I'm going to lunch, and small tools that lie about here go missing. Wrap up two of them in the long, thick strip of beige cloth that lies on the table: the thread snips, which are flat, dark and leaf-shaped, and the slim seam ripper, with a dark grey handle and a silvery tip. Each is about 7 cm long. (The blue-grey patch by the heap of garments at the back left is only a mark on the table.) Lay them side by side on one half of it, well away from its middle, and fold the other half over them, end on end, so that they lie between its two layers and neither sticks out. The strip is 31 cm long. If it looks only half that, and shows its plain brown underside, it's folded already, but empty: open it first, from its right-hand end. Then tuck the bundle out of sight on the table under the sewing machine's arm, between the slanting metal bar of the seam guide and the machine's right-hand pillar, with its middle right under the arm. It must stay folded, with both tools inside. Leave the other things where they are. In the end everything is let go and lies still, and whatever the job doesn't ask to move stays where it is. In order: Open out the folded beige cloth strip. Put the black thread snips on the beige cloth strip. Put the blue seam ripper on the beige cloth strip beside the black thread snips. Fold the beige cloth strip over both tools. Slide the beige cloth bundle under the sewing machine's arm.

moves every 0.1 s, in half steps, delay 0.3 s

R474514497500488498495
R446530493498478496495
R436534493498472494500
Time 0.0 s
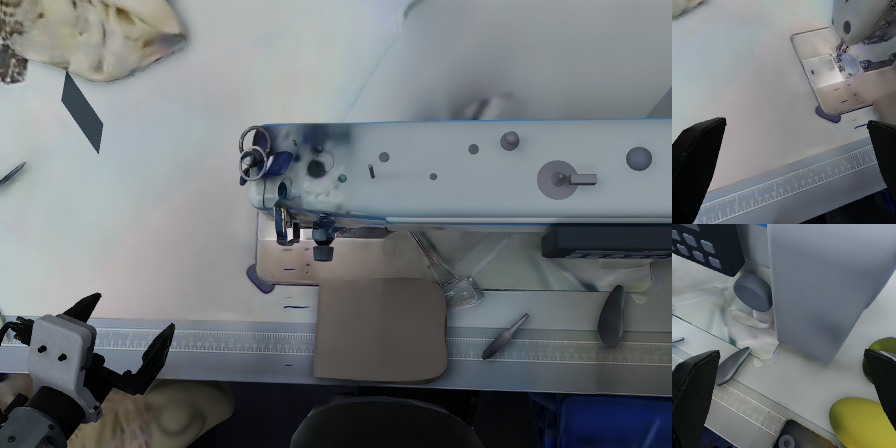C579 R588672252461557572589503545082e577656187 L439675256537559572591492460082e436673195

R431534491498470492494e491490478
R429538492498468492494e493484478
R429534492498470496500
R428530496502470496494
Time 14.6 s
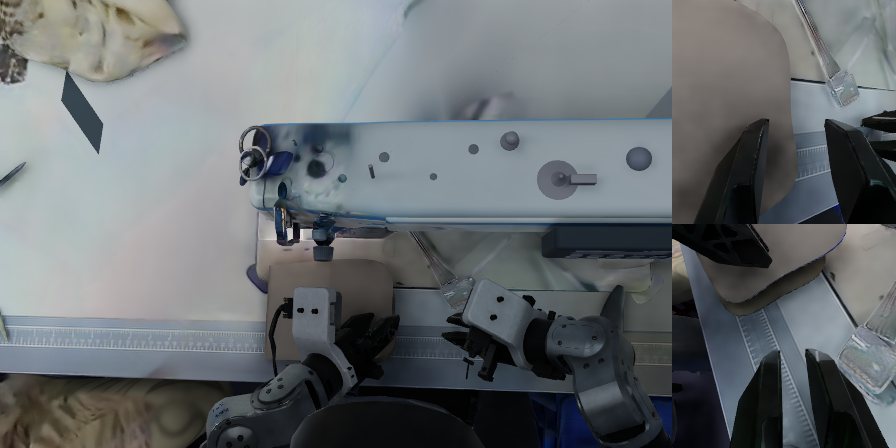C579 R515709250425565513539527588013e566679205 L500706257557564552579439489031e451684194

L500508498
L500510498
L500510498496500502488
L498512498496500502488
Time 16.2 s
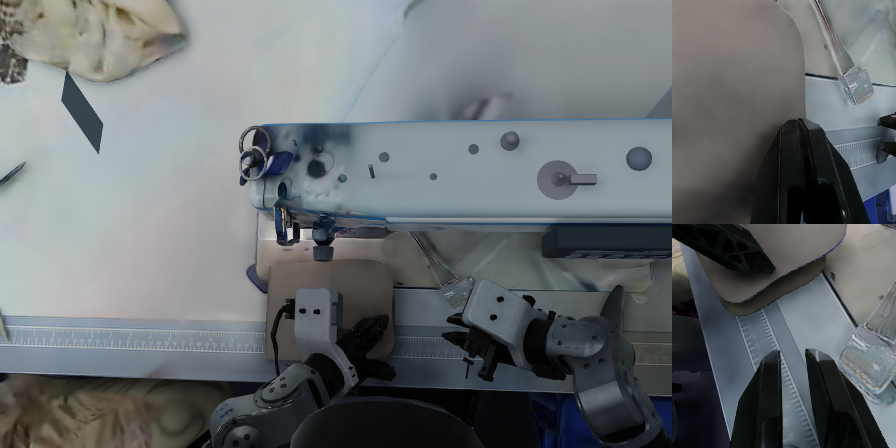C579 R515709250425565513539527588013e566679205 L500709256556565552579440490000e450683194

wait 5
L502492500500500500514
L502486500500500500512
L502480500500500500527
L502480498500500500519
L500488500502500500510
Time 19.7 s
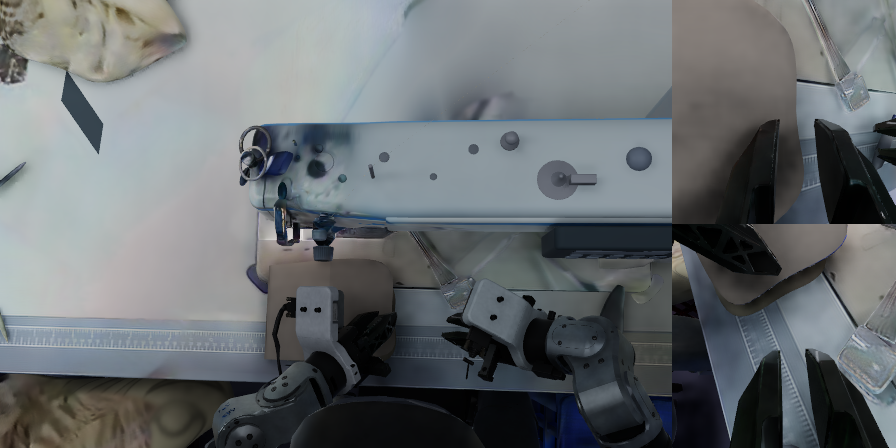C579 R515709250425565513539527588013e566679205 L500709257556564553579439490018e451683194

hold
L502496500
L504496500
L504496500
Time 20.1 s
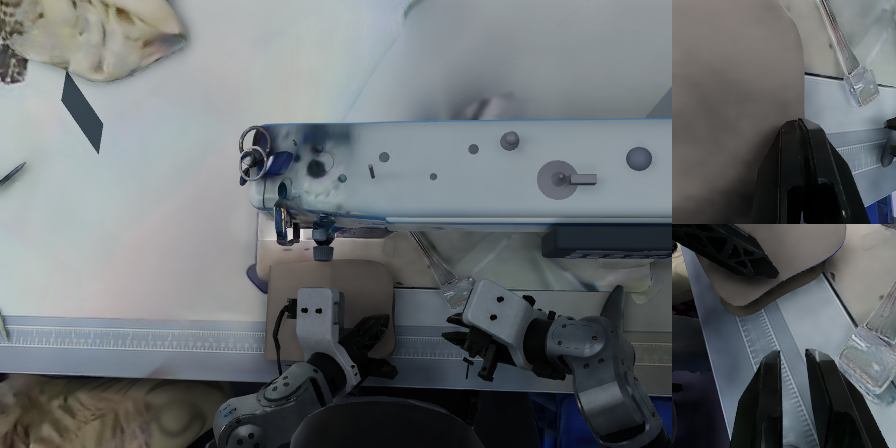C579 R515709250425565513539527588013e566679205 L500711257555565552579440491000e451683194

L502496500
L502496500
L502496502
hold
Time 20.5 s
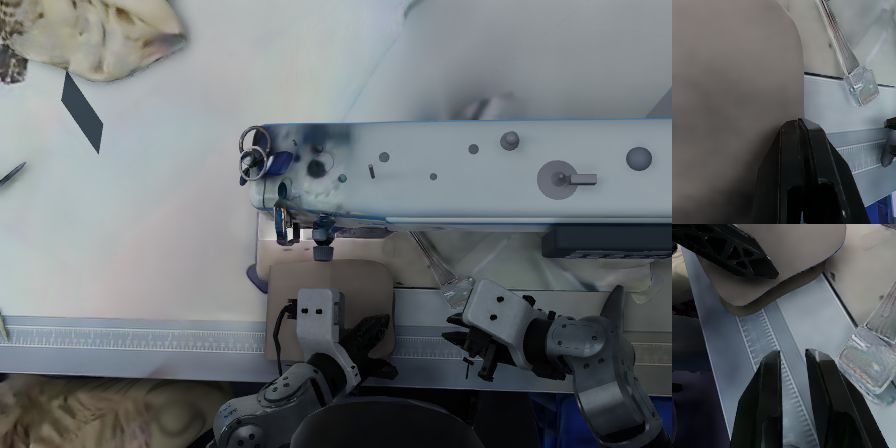C579 R515709250425565513539527588013e566679205 L500711256555565552579440490000e451683194

hold
hold
hold
hold
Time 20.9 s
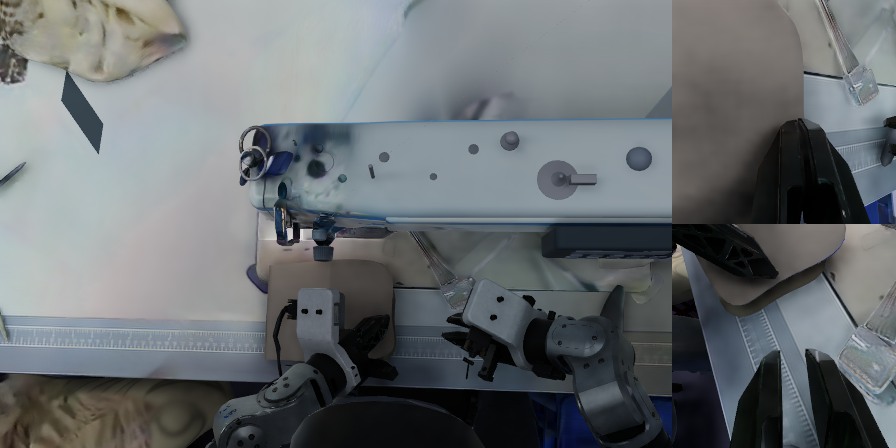C579 R515709250425565513539527588013e566679205 L500711256555565552579440490000e451683194

hold
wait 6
L502488500500500500514
L502476500500500502514
L504476498497504518515
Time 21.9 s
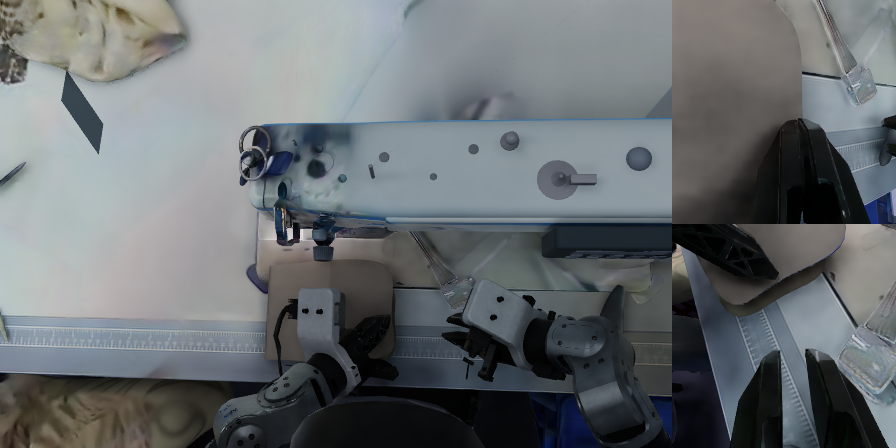C579 R515709250425565513539527588013e566679205 L500711256556565552579440490000e451684194

L502484498496506530506
L504492496494508538507
L503498490492508540505
L503498490492508542507
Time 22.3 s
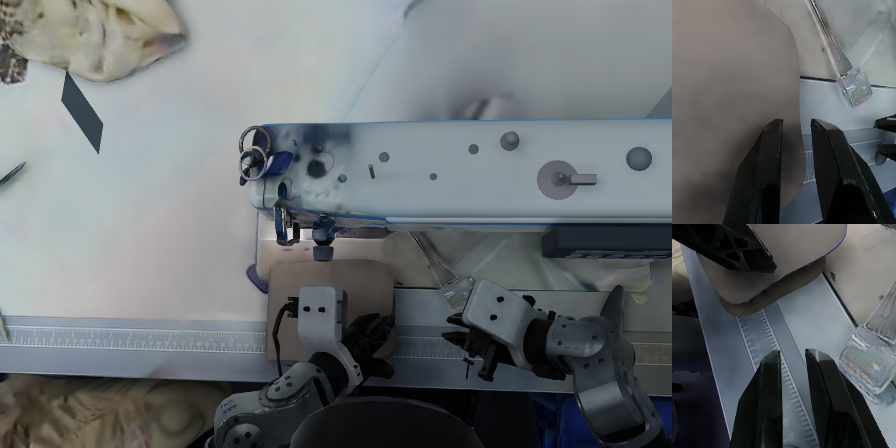C579 R515709250425565513539527588013e566679205 L500708257551569551583445490016e452685197

L503502490490508543505
L503504490490508541507
L499508488488506541505e432324822
L497520478483496527500e479334763
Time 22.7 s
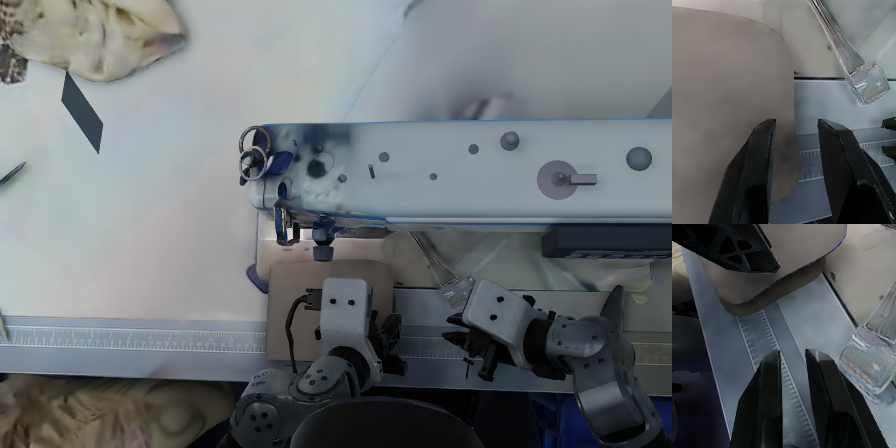C579 R515709250425565513539527588013e566679205 L502706257535580548593466487024e455687211

L480540465477486519500e522384653
L443556481481478523500
L473538485488488509500
L496512506
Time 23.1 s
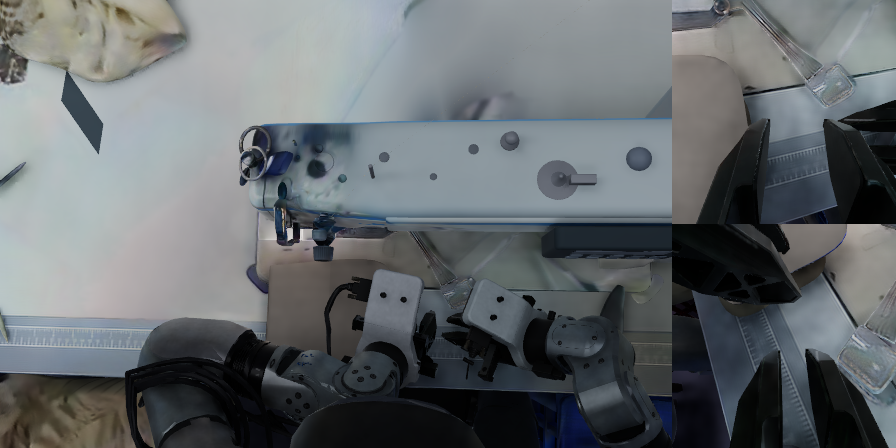C579 R515709250425565513539527588013e566679205 L506705257525586545596483478030e449673246

L503504512
L505500512506498498500
L505500514506498498500
L505502514506498496500
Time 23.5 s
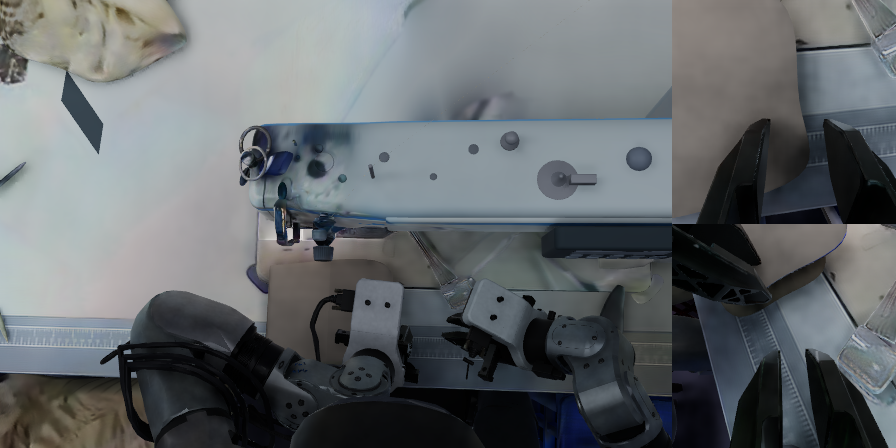C579 R515709250425565513539527588013e566679205 L502711253519590539598487484030e449668250

L503504514506498496500
L503504514506498498500
L501504514506498498500
L501506514506498500500
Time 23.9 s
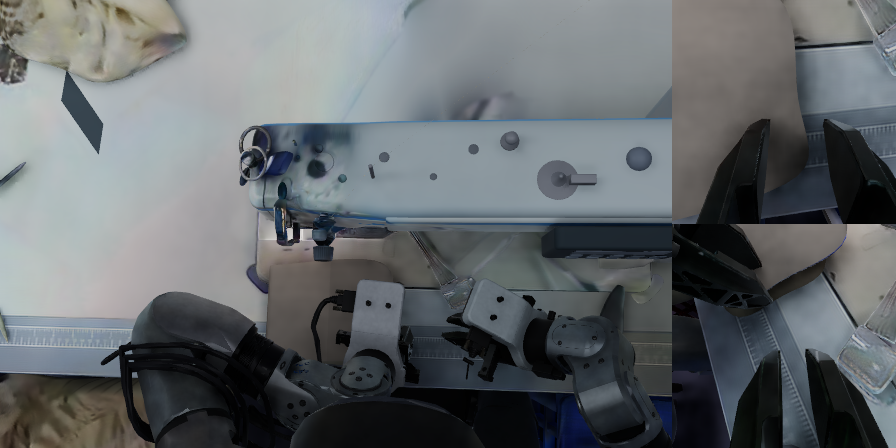C579 R515709250425565513539527588013e566679205 L502712253519590539598486484030e449668250

L501506512
L501506512
L499506510504498500490
L498506508504498500490
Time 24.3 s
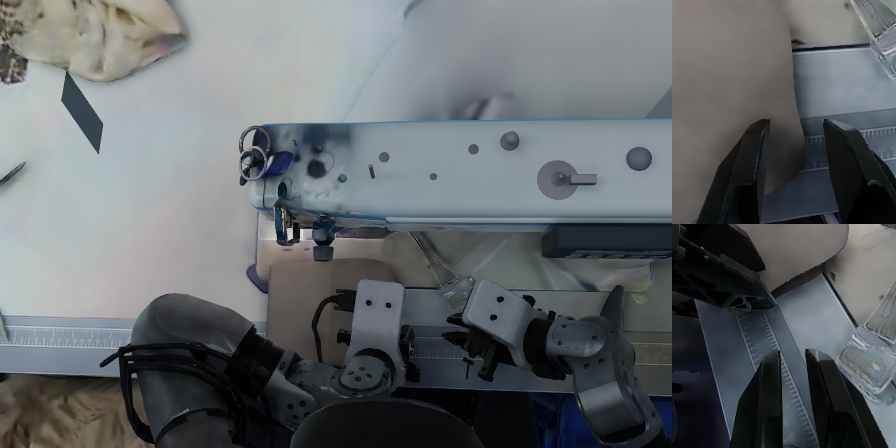C579 R515709250425565513539527588013e566679205 L503712254520589540598485483030e449669250

L496506508502498500485
L496506508502498500490
L498504508502498500484
L498502508502498500488
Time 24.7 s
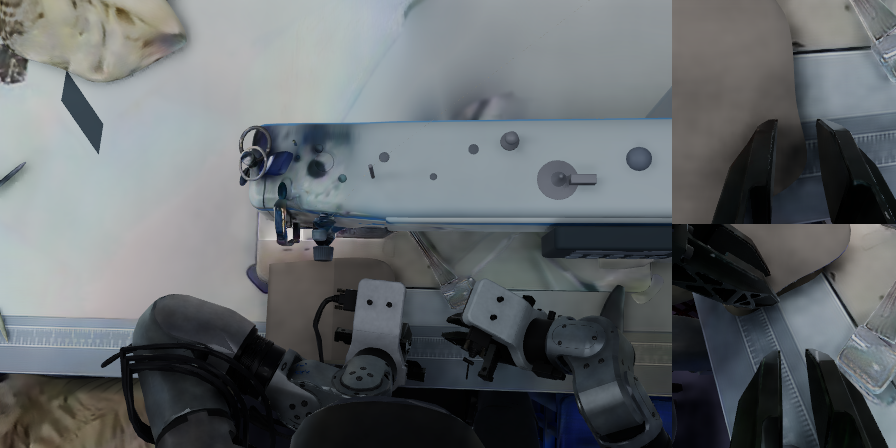C579 R515709250425565513539527588013e566679205 L503713254520589541598485484017e449669250

L498502508502498502491
L498502508502498502491
L498500508502498502491
L498500508
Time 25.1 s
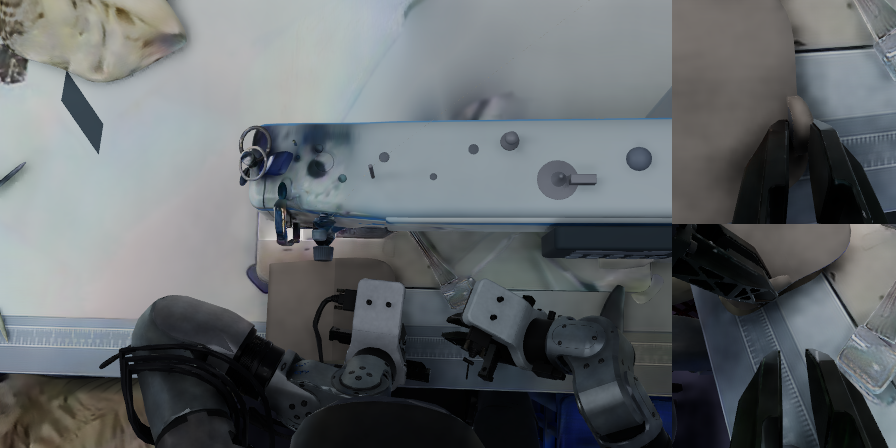C579 R515709250425565513539527588013e566679205 L503714254521589541598485484010e449669250

L498500508
L498500508
L498500508
L498500508
L498500508
L498500508
L498500506
L498500508
L498500508
L494488508504500498491
L490478508
L488468509506500496491
L497470510506500496491
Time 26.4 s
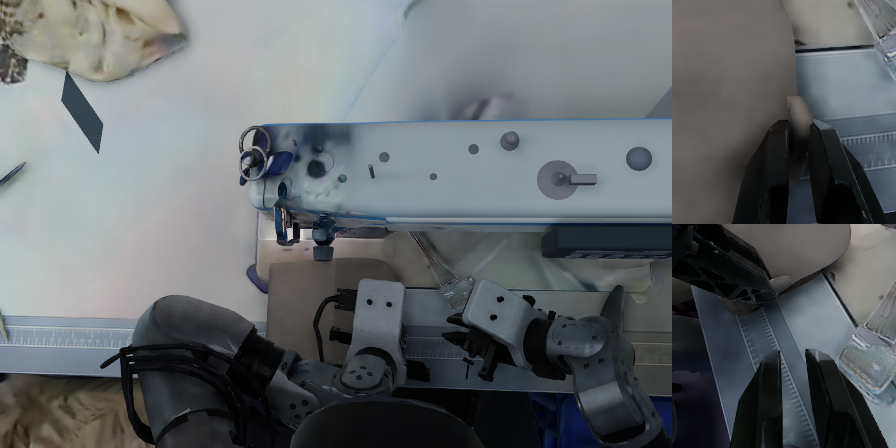C579 R515709250425565513539527588012e566679205 L503714254520589541598485484010e449669250

L499468514508500494491
L499462516509500490491
L495458516509500490491
L501466514509502490491
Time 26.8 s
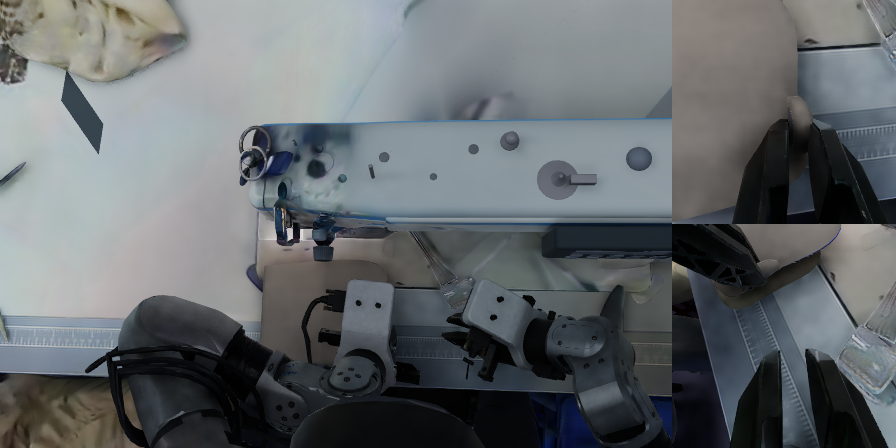C579 R515709250425565513539527588012e566679205 L500711254520589540598485484010e446667249

R488502503 L505468516511502483491
R476504505 L501468518513502477491
R468506506 L501464518515502473491
R468508504 L503468516513502475491
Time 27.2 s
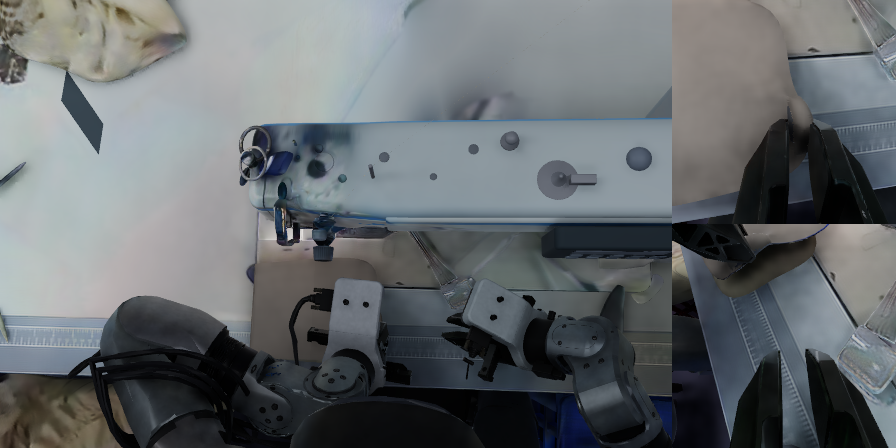C579 R515709250425565513539527588012e565679206 L498706254524588542597481484010e442663248

R482506501 L511476511511504481491
R492506500 L510480509507504490491e475534445
L510478507508502492491e481550435
R486504505 L501468518513502487491
